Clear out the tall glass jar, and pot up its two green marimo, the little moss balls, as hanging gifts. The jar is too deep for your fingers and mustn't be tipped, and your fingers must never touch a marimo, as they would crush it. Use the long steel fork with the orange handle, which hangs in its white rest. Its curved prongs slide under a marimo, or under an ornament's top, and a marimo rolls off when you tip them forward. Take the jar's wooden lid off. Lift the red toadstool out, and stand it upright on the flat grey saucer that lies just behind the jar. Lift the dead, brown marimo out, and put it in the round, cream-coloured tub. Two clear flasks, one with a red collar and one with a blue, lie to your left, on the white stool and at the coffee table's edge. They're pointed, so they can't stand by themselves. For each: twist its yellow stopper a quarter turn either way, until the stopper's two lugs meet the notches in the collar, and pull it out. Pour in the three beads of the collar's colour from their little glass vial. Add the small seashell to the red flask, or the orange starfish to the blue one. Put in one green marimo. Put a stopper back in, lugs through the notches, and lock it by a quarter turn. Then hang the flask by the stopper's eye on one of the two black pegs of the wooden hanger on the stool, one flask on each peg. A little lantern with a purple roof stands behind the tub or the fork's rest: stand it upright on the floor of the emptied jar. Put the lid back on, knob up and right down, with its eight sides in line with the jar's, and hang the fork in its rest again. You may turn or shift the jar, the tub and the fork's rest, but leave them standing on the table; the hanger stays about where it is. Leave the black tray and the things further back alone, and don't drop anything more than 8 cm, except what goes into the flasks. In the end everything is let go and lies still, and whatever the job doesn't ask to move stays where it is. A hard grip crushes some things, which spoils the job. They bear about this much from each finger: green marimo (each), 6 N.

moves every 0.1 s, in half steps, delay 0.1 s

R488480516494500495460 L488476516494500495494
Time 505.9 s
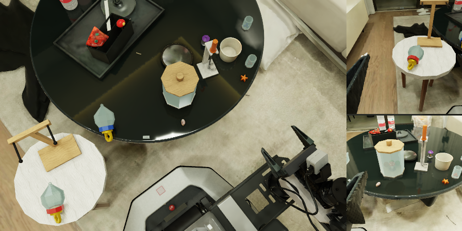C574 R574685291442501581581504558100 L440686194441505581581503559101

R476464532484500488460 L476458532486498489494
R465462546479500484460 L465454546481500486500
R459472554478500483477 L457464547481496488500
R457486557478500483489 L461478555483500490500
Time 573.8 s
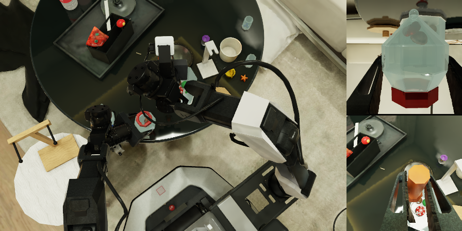C574 R500674349495542591600501505016 L484727314565558549439501579066

R500564497
R500550497
R500530497
R500524497
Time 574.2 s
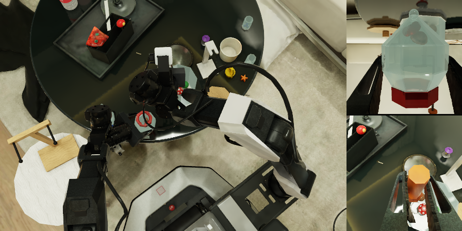C574 R499687349496543590600500505016 L484727314565558549439501579066

R500524497
R500524497
R500522497
R498518499
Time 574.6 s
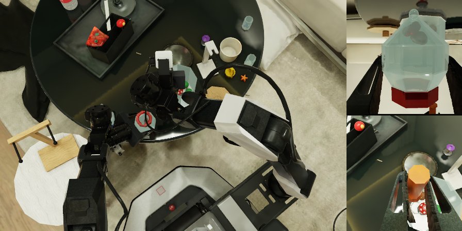C574 R499690349495542590600501505016 L484727314565558549439501579066

R498516499
R498516499
R500518497
R500512497
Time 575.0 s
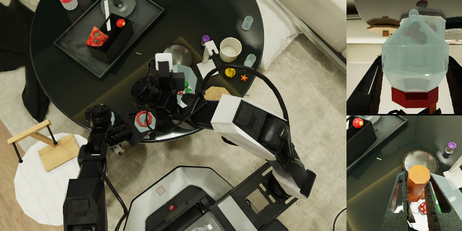C574 R499693349495542591600501505016 L484727314565558549439501579066

R500506497
hold
hold
hold
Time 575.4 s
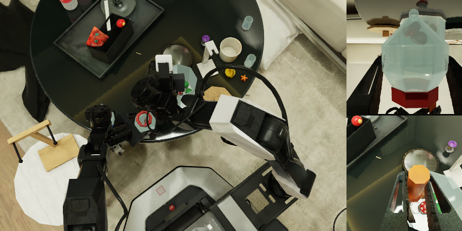C574 R499695349496542590600501505016 L484727314565558549439501579066

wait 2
R499512504
R497524508501502498490
R498542506
R500552503
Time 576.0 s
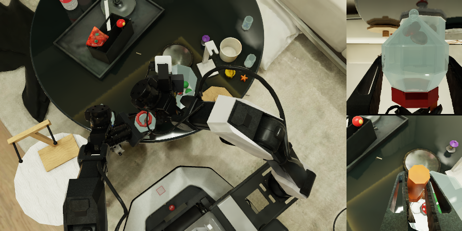C574 R499696349496542591600501504016 L484727314565558549439501579066

R512546501
R522532501
R530516503
R536504505
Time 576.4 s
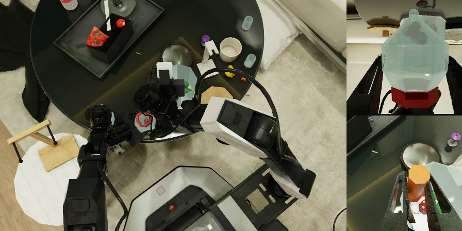C574 R500705349496542591600500504016 L484727314565558549439501579066

R532492504
R525484504
R513476502
R505472504
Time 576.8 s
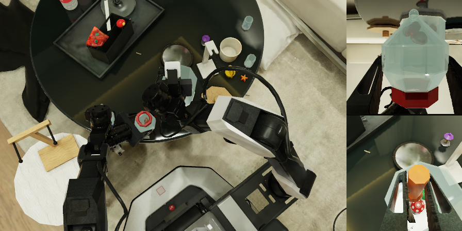C574 R505704349497542591600500504016 L484727314565558549439501579066

R500462503
R500454503
R499424504
R498402503
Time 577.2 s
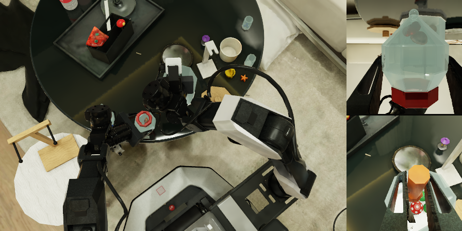C574 R506698349497542590600498504016 L484727314565558549439501579066

R496384505504500505490
R495380504502500507490
R496384505
R496386505
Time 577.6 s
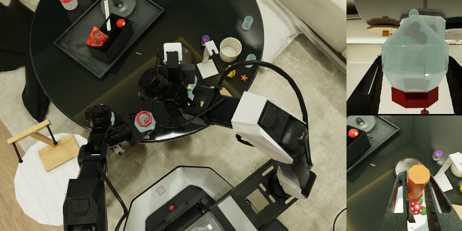C574 R506679349497542591600498504016 L484727314565558549439501579066

R489410527502496504490
R481434548502494504490
R481468568500496503490
R481494576500494500490
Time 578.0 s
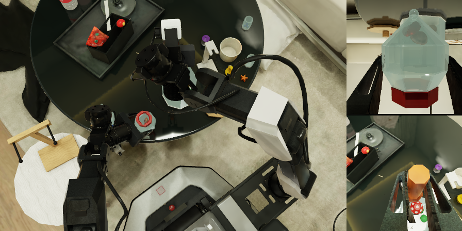C574 R503663355493541591600501507016 L484727314565558549439501579066

R485514576500492500490
R488522576500492500490
R494532571500494500490
R497540568502494501490
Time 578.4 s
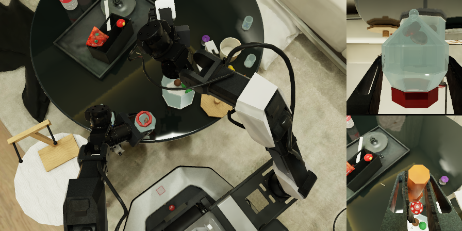C574 R500665368488542590599500514016 L484727314565558549439501579066

R503554560500492500490
R506562552498492499490
R512568544498494499490
R514568538498494499490
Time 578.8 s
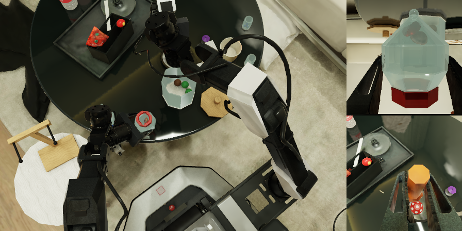C574 R499674378482541589598501519016 L484727314565558549439501579066

R515568529498494499490
R514558521
R512546514500496500490
R508526509
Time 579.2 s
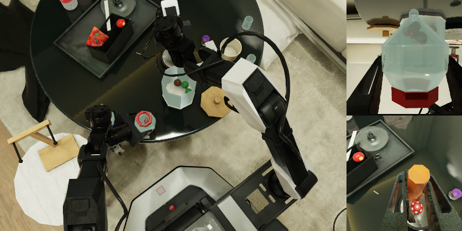C574 R501686383479542588597501523016 L484727314565558549439501579066

R510522507
R508520506
R508522506
R506518505500498497490
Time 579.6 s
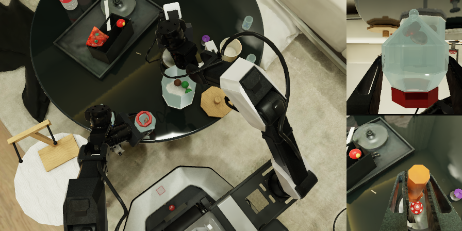C574 R502690384478541588597501524016 L484727314565558549439501579066

R505516506
R505516506
R505514506
R506514505500498500490
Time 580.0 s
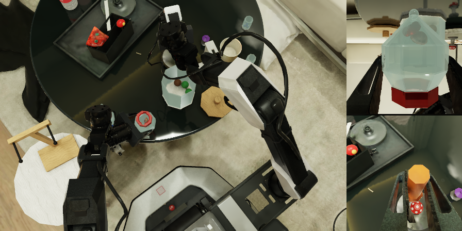C574 R503694385478542588597500525016 L484727314565558549439501579066

R505508504
R505504504
R502498504
hold
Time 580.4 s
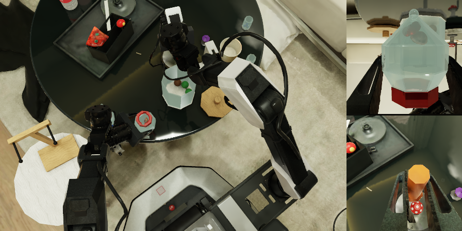C574 R503696385477542588597500525016 L484727314565558549439501579066

hold
hold
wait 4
R500514500
R500528500
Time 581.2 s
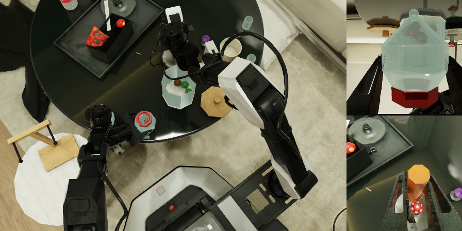C574 R503696385477541588597500525016 L484727314565558549439501579066

R501536498
R502540497
R489528494
R476520492
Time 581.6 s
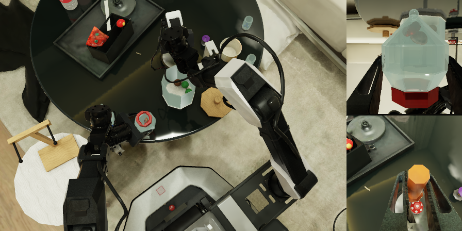C574 R503700385477541588597500525016 L484727314565558549439501579066

R461510488
R448502483
R461456485499494502490
R477412490499490502490
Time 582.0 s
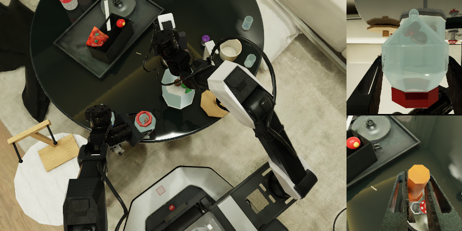C574 R497702384477542588597499526016 L484727314565558549439501579066

R490398490502476504490
R491404488505466506490
R502436481503462502490
R506452475500462500490
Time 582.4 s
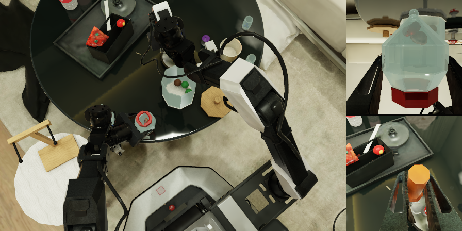C574 R493687381462541583591500541016 L484727314565558549439501579066

R510460470500462500490
R511458468502462501490
R513462467502464501490
R515466466500464500490
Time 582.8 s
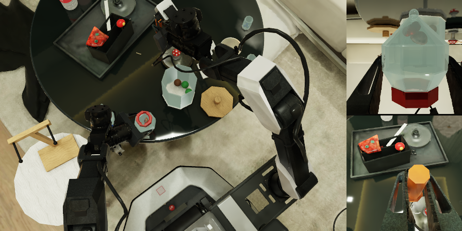C574 R493679375438541567573500568016 L484727314565558549439501579066

R516470462500462500490
R520474460500462500490
R523478457498462499490
R523482457497462500490
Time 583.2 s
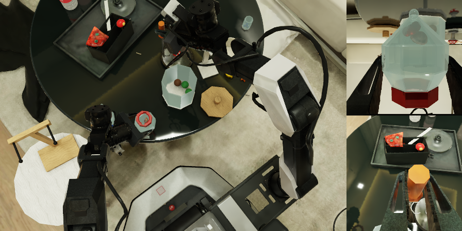C574 R495674367422541547551499586016 L484727314565558549439501579066

R524484455499462502490
R525488454500464500490
R530492450500464500490
R531494446498462499490
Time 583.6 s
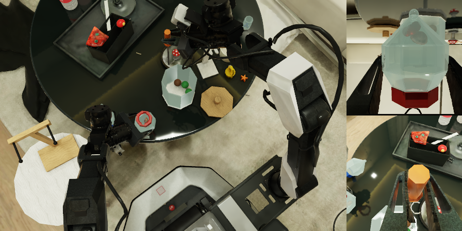C574 R499671357412541523525499597016 L484727314565558549439501579066

R535506444498462499490
R536512442497464500490
R525538461497478500490
R514564481497492498490
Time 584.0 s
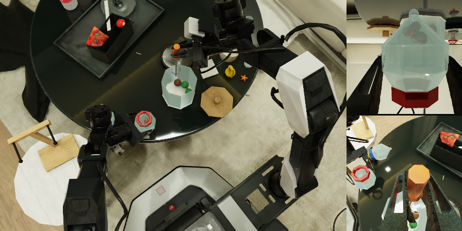C574 R505673346409541500499498600016 L484727314565558549439501579066

R504580491
R502586494
R502586497
R501586496
